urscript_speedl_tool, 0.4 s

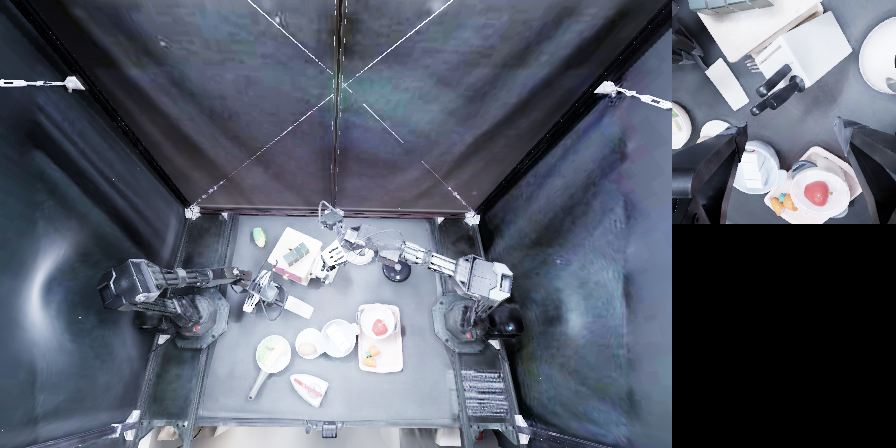R 23 897 319, -28 96 7, 80 19 57, 67. L -190 1117 229, 56 80 -23, 37 1 93, 14. Camera 1132, 2 90 44, 100 -3 0

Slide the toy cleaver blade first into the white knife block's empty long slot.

speedl(in_tool([0.000, 0.000, 0.000, 0.00, 0.00, 0.00]), a=5) # right
rq_move(3) # right
speedl(in_tool([-0.041, -0.002, -0.056, 0.00, 0.01, -0.02]), a=5) # left
rq_move(255) # left
